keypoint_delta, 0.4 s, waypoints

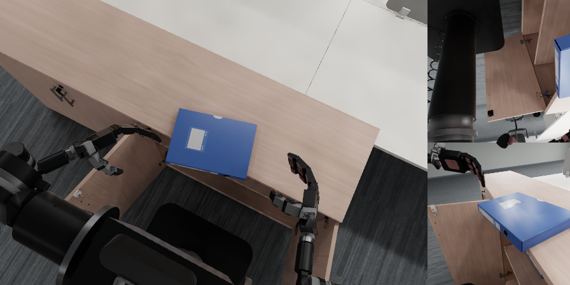R 206 1234 200, -40 -39 83, 4 90 44, 117, tips -37 84 168, 68 210 227, 65 238 202, 64 257 169. L -299 1276 289, 88 -34 -33, -45 -81 -38, 122, tips -34 -91 165, 69 -223 214, 65 -250 189, 61 -267 155. Camera 2343, 0 96 28, 100 0 0

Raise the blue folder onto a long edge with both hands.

R482512501521485491484482495t500500499i500500500m500500500r500500500 L503506489491471542503478506t500500500i500500500m500500500r500500500
